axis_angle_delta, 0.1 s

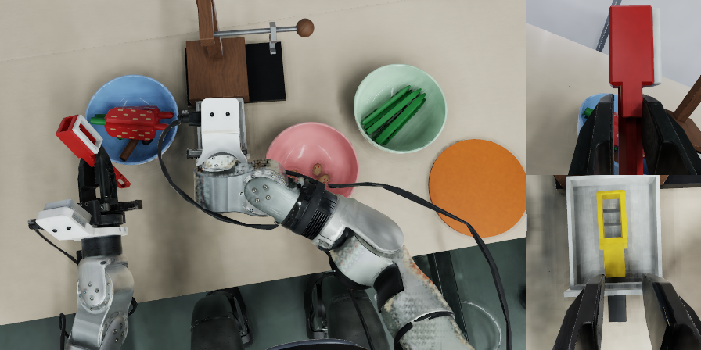R 331 59 38, 45 -3 -89, -10 -99 -2, 26. L 330 223 116, 100 0 6, -3 -92 39, 15. Camera 146 27 816, 19 -2 -98, -12 -99 0

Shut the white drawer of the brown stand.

right position: -1.7 0.6 1.0; rotation: -0.11 -0.99 0.04 12.2; gripper: 2.7
left position: 0.0 0.0 0.0; gripper: 0.0
